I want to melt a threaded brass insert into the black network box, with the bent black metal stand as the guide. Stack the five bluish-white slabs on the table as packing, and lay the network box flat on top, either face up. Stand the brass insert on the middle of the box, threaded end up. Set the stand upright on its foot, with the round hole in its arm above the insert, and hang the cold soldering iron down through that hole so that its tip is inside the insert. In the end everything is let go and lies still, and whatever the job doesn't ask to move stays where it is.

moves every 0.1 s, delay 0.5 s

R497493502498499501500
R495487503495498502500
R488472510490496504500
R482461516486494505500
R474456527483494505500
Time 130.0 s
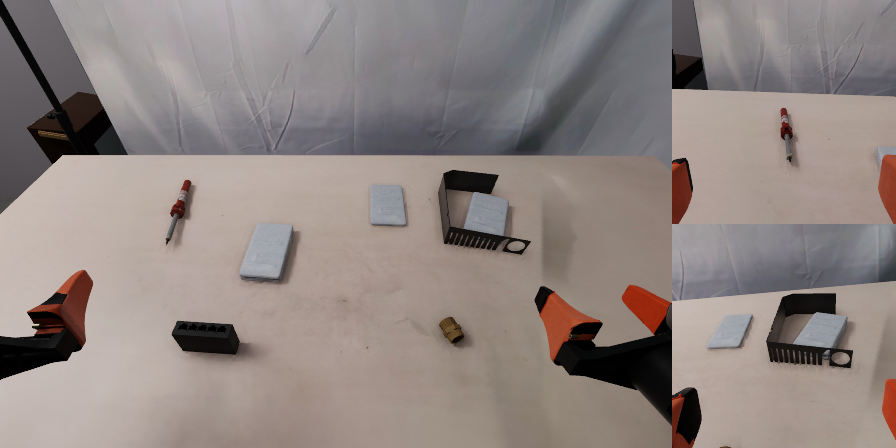C545 R569578303495525597600509503100 L421571303493512599600498508100

R469456534482494505500
R463464542481497504500
R460470548482499502500
R455480552483500500500
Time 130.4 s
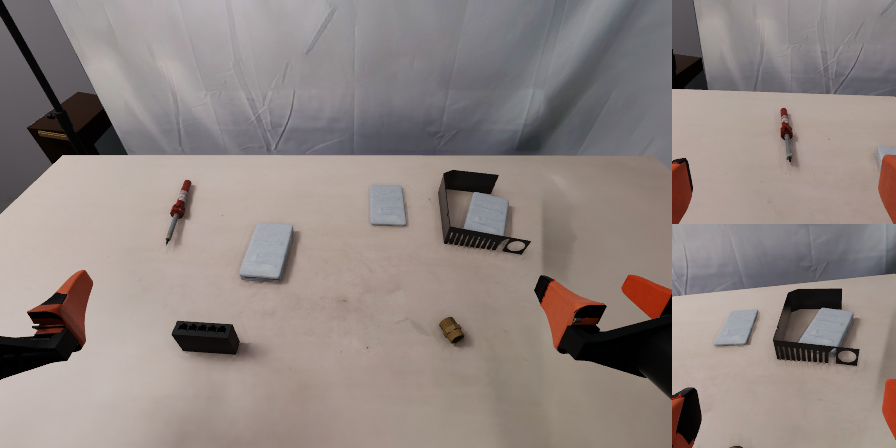C545 R567573304492532594599511504100 L421571303493512599600498508100

R450487553484500498500
R444497551485500497500
R441504550487501496500
R439515545488502495500
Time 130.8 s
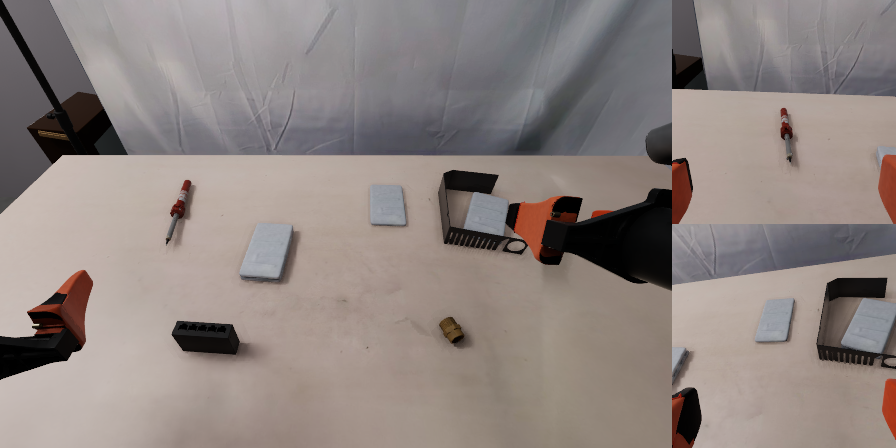C545 R555559315482550585598520509100 L421571303493512599600498508100

R438519541490503495500
R437527535492503494500
R437532531493504494500
R438538525494504494500
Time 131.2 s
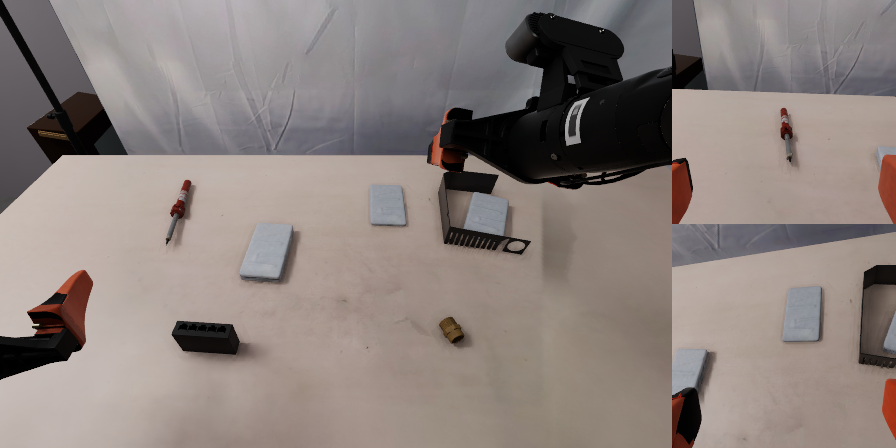C545 R537555333483566573598521505100 L421571303493512599600498508100

R439541521495504494500
R441546515497504493500
R443549510498504493500
R446553504499504493500
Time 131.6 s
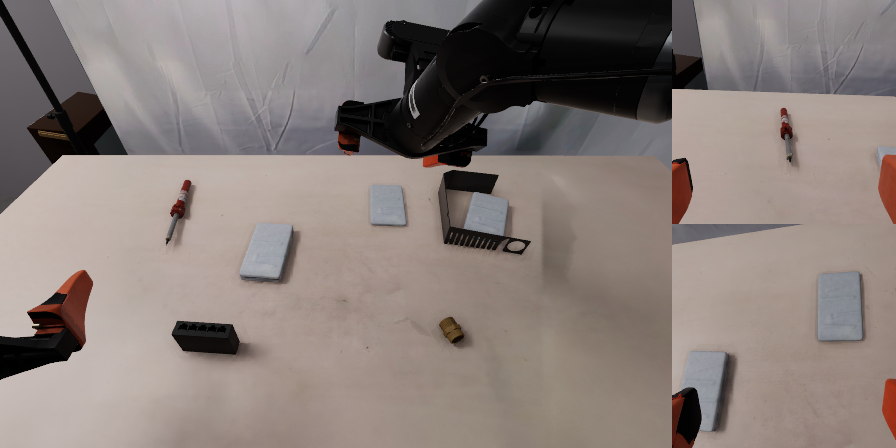C545 R515563346488576564599516500100 L421571303493512599600498508100

R449555500500504494500
R454555496501504494500
R458554493501504494500
R470542493502504495500
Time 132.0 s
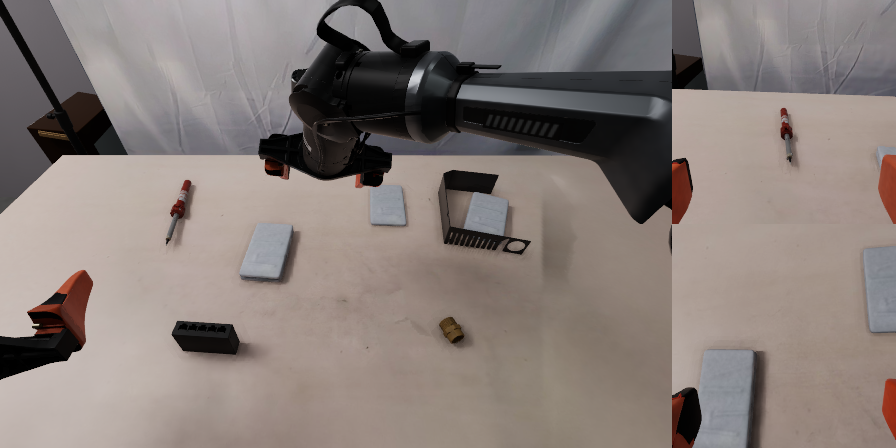C545 R493579353495581559599509495100 L421571303493512599600498508100

R480530494502503496500
R491513498502502497500
R498502502502502498500
R501496503
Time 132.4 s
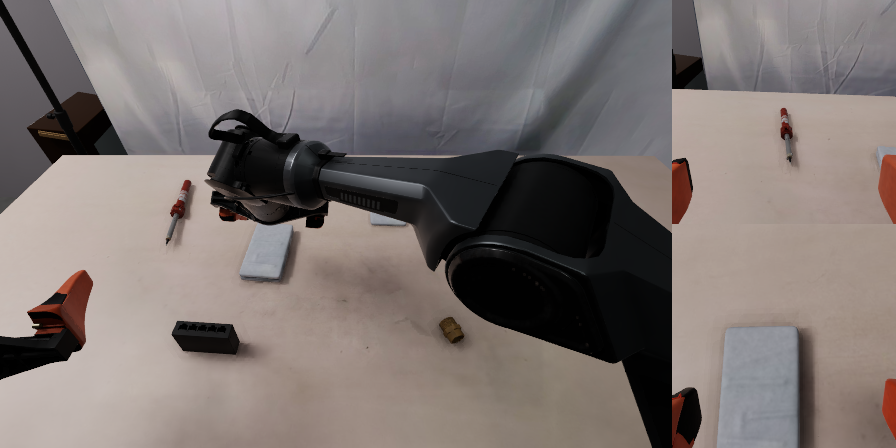C545 R475599352502582558600503492100 L421571303493512599600498508100

R502495503
R502497502
R502498502
R502498502
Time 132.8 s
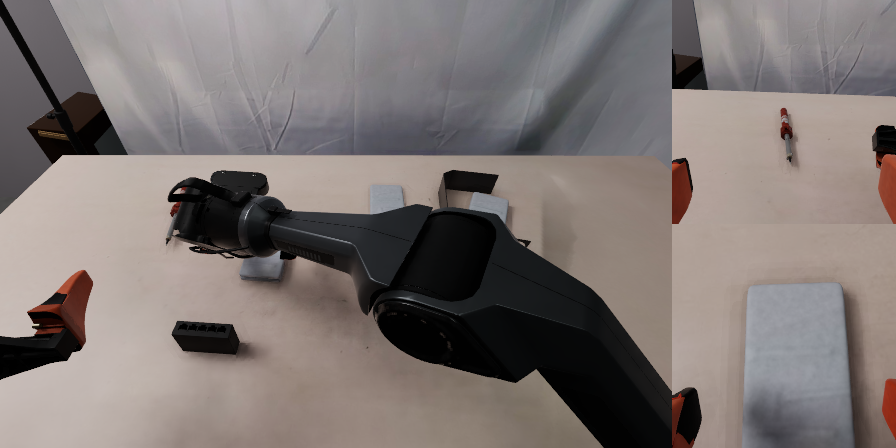C545 R468610349506582558599500490100 L421571303493512599600498508100

hold
hold
hold
hold
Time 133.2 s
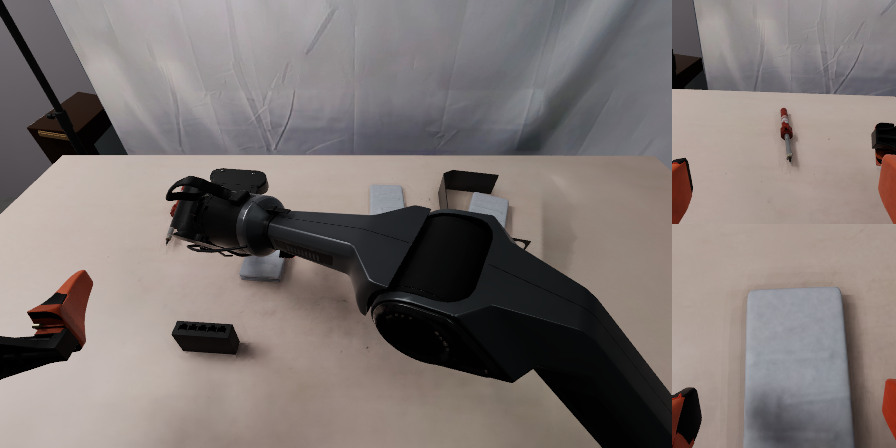C545 R468609349507581558599500489100 L421571303493512599600498508100

R501504503
R502509506
R502520511
R504528515500501500500
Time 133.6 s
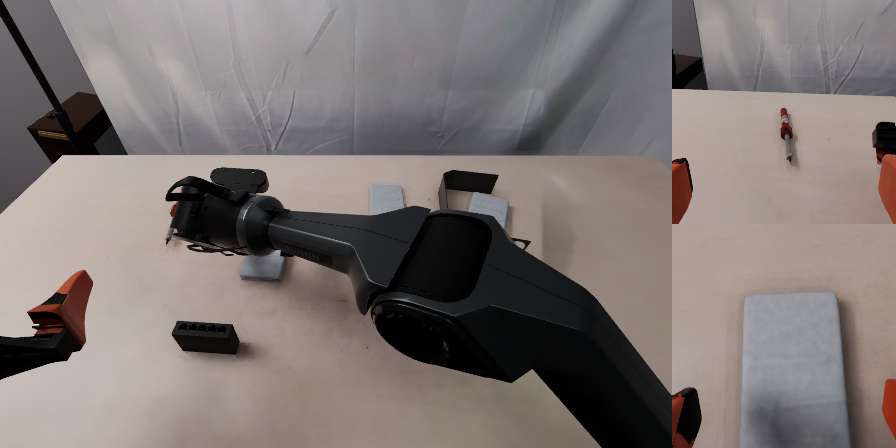C545 R468609350508581559599499489100 L421571303493512599600498508100

R503530516
R502527515
R500518512
R498510509
R498504506
R499501505
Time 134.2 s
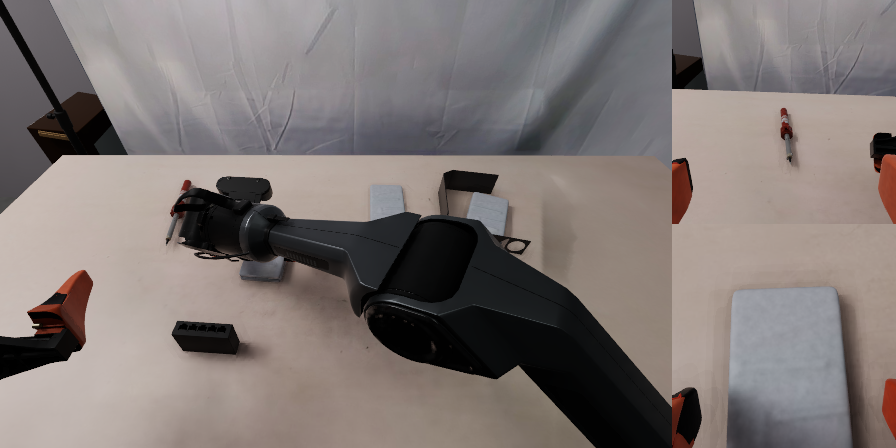C545 R470616352510581558599497488100 L421571303493512599600498508100

R500501504
R500501504
R500501504
R500501504
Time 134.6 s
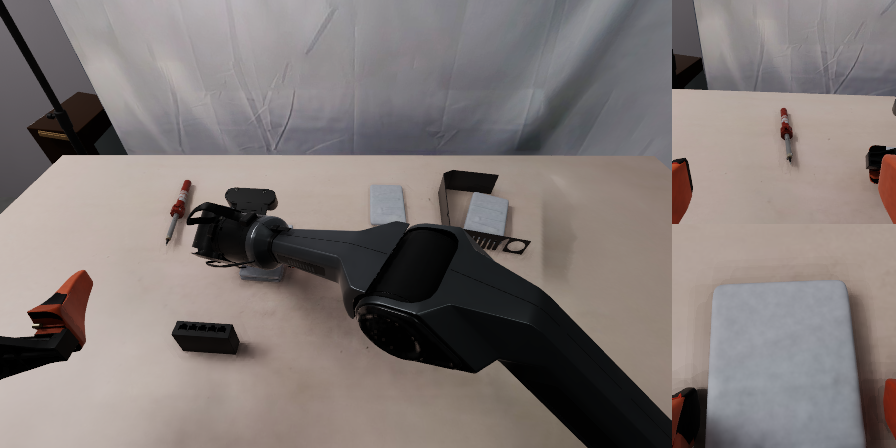C545 R470622354510581558599497487100 L421571303493512599600498508100

R500500503
hold
hold
hold
hold
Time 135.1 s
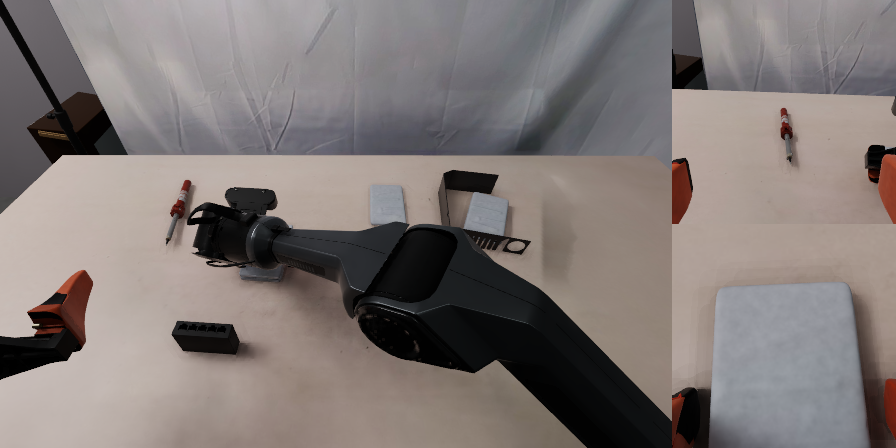C545 R470622355509581559599497488100 L421571303493512599600498508100

R500500500500500500460
R500500500500500500460
R500500500500500500460
R500500500500500500460
R500500500500500500460
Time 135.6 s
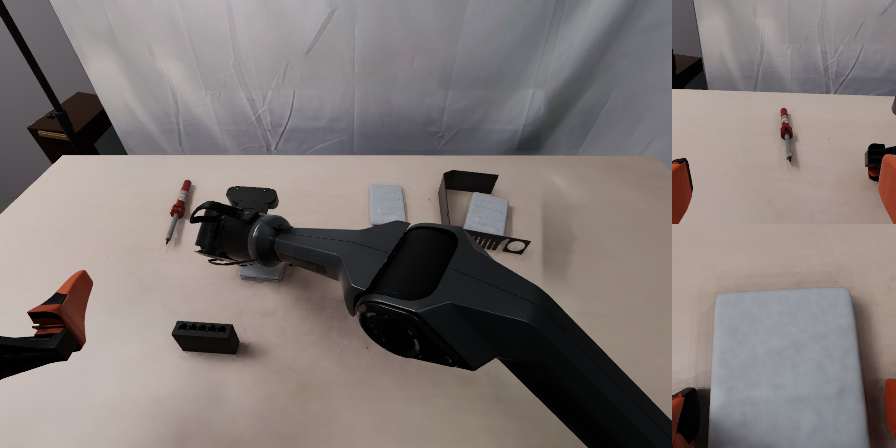C545 R470622355509581559599498487100 L421571303493512599600498508100

R500500500500500500460
R500495499
R500490498
R507483501
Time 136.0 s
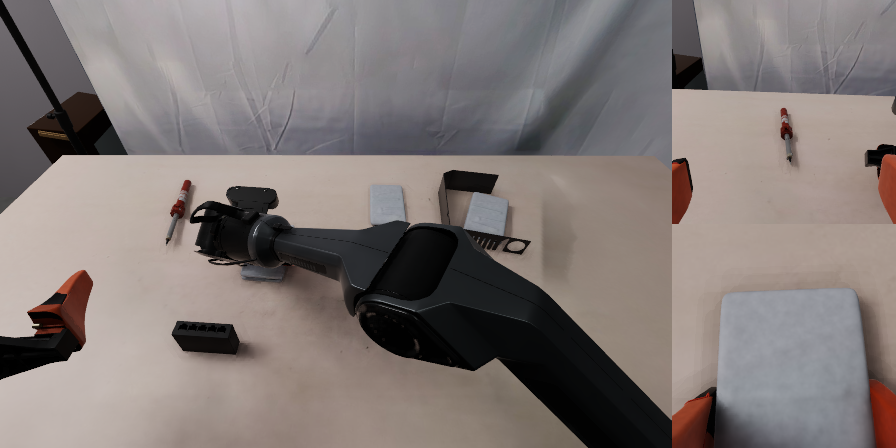C545 R470622355509580559599498488074 L421571303493512599600498508100

R514476504
R531476514
R546479524500499500490
R557486533
R563489538
R564490540502497500490
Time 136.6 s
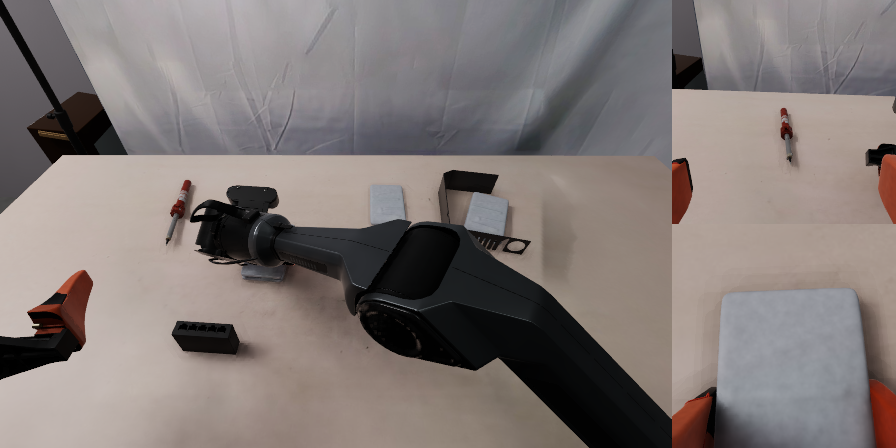C545 R471621355509581559599498488074 L421571303493512599600498508100

R564490540502497500490
R563489540502496500490
R562489539502496500490
R559489536502497501490
